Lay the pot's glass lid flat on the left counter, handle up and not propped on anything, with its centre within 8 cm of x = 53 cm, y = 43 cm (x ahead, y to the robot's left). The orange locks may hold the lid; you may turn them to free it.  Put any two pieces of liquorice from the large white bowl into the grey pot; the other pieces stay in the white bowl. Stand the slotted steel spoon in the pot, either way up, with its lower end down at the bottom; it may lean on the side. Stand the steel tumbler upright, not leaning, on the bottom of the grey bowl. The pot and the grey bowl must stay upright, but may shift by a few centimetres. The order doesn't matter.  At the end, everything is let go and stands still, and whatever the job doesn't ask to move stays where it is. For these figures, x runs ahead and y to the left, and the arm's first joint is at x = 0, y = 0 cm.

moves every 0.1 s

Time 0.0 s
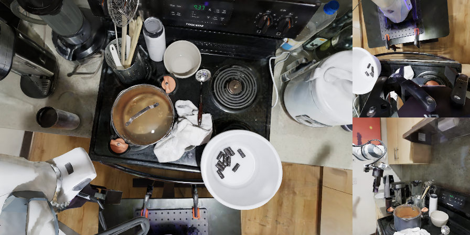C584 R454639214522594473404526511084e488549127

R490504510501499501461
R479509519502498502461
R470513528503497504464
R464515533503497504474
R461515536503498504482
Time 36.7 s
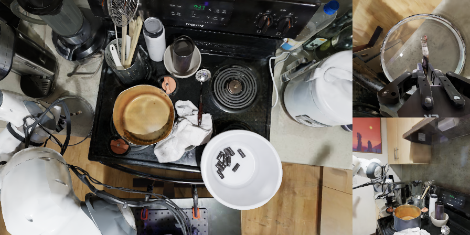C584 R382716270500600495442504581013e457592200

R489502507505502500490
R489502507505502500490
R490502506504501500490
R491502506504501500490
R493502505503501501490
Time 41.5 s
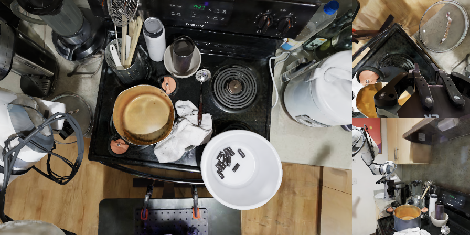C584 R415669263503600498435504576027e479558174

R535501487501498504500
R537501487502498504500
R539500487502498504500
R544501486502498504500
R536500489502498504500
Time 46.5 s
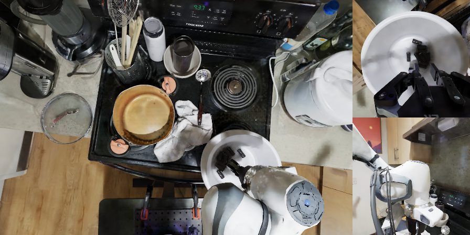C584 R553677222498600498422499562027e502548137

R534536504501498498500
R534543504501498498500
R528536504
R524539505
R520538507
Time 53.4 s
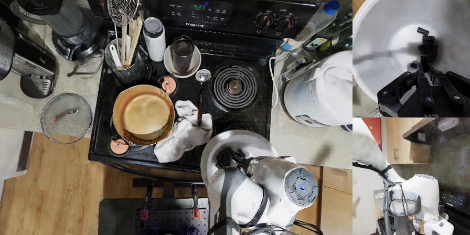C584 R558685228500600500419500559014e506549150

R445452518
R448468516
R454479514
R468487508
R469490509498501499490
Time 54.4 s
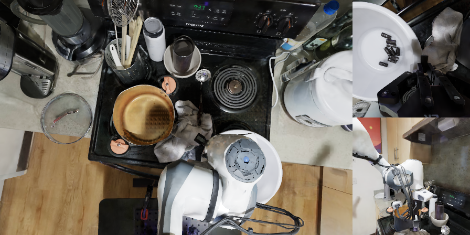C584 R528673243500600502418499557014e499548142

R459490517498502501490
R466492513497502501490
R465493515497502501490
R465494517497503500490
R461494520497503500490
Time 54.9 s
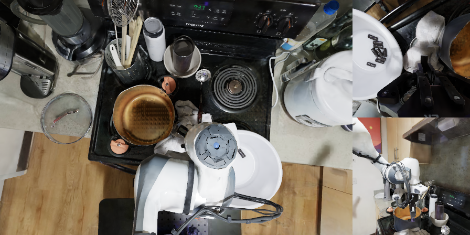C584 R514670250500600502417499556014e497548144

R467496516497503500490
R466498517497502500490
R465499518497502500490
R461500521497502500490
R467500517497503500490
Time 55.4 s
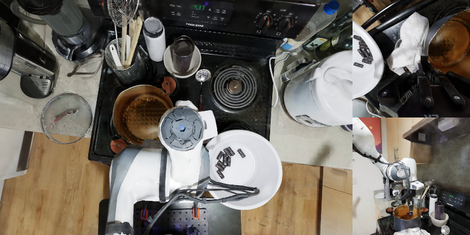C584 R501669257500600502417499556014e496549149

R466505517497503500490
R466509518497503500490
R462513520497503500490
R469511517497502500490
R470519518497502500490
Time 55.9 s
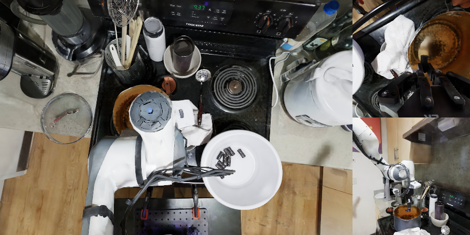C584 R488671263500600501417499556014e494550156

R472525518498502500490
R471532520499503500490
R476528516499503500490
R481533514499503499490
R485537512
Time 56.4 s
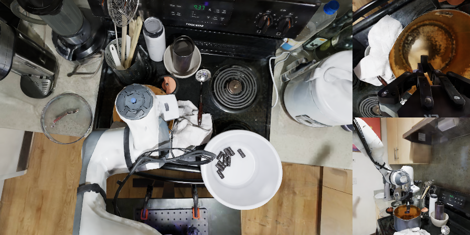C584 R479681268498600500417499556014e493553167

R487543512
R490536510
R494538508
R497537507
R499536505
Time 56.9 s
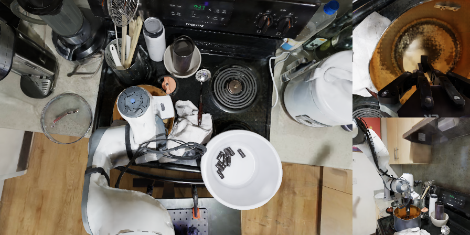C584 R476695269498600500418498557014e492558177

R499533504
R500528504
R500522504
R501517504
R501514504
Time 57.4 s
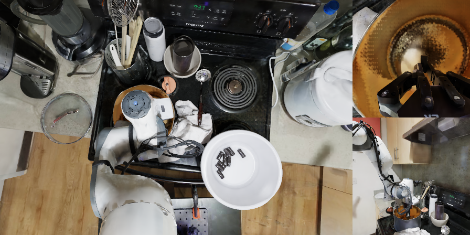C584 R475705270498600499418498557014e491562183

R502512503
R502511503
R502511502
R502511502
R502509502
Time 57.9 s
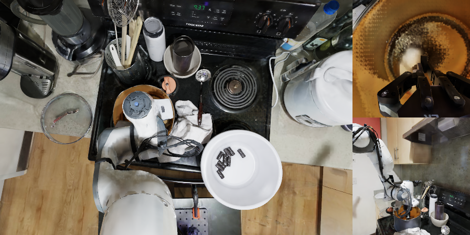C584 R475708270498600499418498557014e491563185

R503506502
R503504503
R503502503
R503501502
R503501502
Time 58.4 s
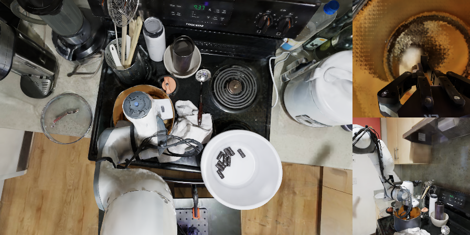C584 R475709270498600500418499557014e491564186

R503501501
R502501501
hold
hold
hold
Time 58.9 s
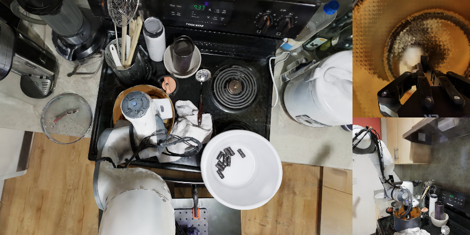C584 R475709271500600500418500558014e491564186

hold
hold
R500500499499499500540
R500500499499499500540
R500500499499499500539
R500500499499499500530
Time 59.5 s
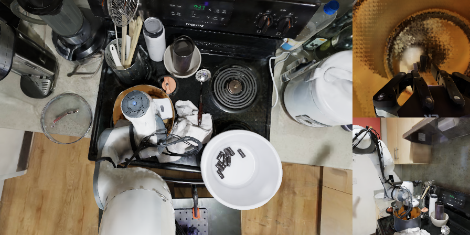C584 R476709271500600499418500558036e491564186

R500500499500499500522
R500500499500500501514
R499500499500500501506
hold
hold
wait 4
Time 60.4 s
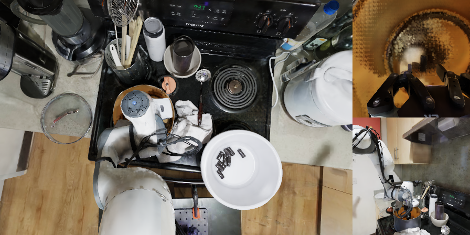C584 R476709271500600499418501557054e491564186

hold
R500486499
R500473499501502500500
R502450499502503499500
R503430498503505499500
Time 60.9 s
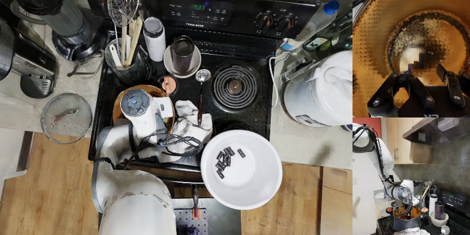C584 R476704272500600500419500558054e491562183

R510418494504507498500
R516414489504508498500
R530421480504510498500
R542430473505511498500
R549449470504510498500
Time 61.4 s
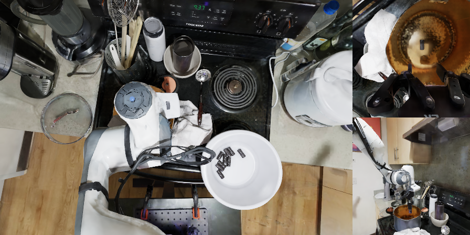C584 R484677271501600505423498564054e493553165

R550465468504509498500
R547476469503508498500
R533486475502505499500
R534491477502504499500
R537494478503503498500
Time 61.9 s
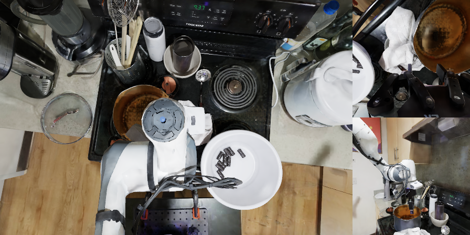C584 R498670263503600507429497570054e495549153

R543495477503504498500
R535495482503503498500
R536497482504502498500
R538499482505502498500
R543501480505502498500
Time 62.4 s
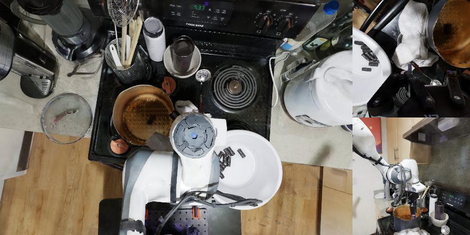C584 R512670258503600508432496573054e497548148

R535500483504502498500
R536500482504502497500
R538500483504502497500
R543501481504502497500
R534499484504502497500
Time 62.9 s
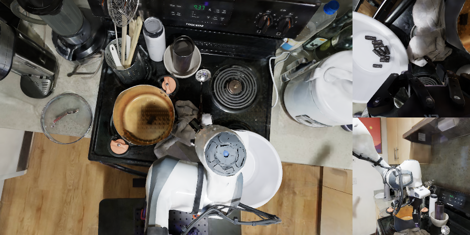C584 R526672252504599510435495576054e499548145

R536500483504502497500
R536500483504502498500
R542501481504502498500
R534500484504502498500
R535501484504502498500
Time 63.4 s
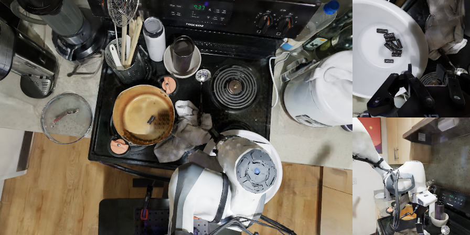C584 R539674246505599512437494578054e500548144

R535502484504502498500
R540503482504502497500
R532502486504502498500
R532507486504502498500
R533512486503502498500
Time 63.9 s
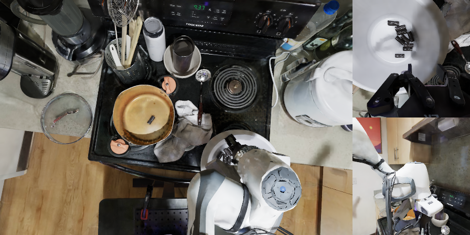C584 R552675241507599514440493580054e502548143

R537518485503502498500
R529516489503502498500
R527524492503502499500
R525530493503502499500
R527538493502502499500
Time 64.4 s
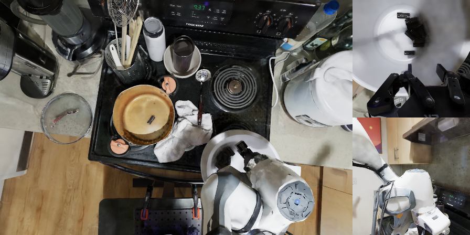C584 R562682236508598517442491581054e505549148

R522531494
R517533496
R512532500
R510531501
R509530502
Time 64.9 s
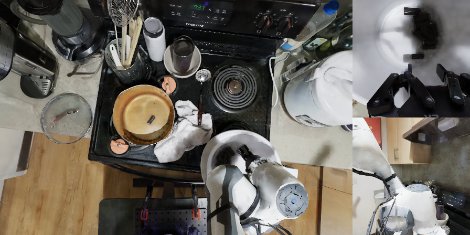C584 R566695233507598517443490582054e509552158

R508526503
R508516505
R508512505
R508509506502500497500
R507509505502500498500
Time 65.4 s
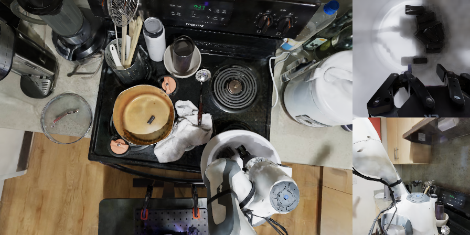C584 R566701233508598517443491581054e510554165

R507509505
R507510504
R507509505
R507508505
R507506505
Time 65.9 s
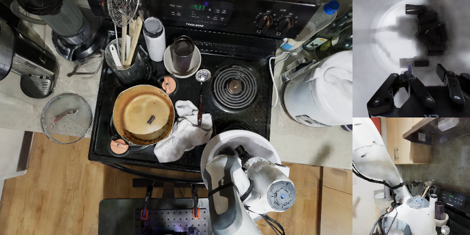C584 R566705233507598517443490581054e512556168

R507503505
R507501504
R506499504
R506498504
R506498504
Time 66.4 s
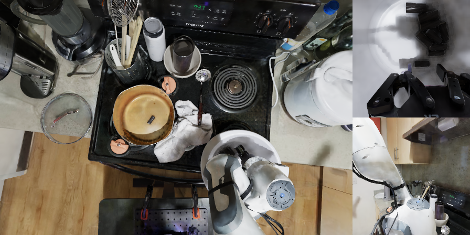C584 R567705234508598517443490581054e512556169

R505499504
R503500502
R502501501
hold
hold
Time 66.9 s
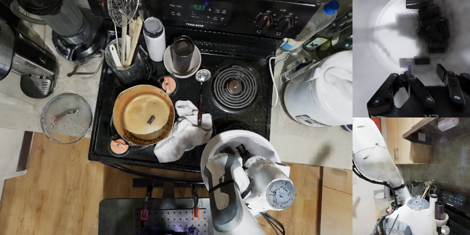C584 R568705234509598518443491581054e512557170

hold
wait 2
R499504500
R499508500
R500508500
R501510500
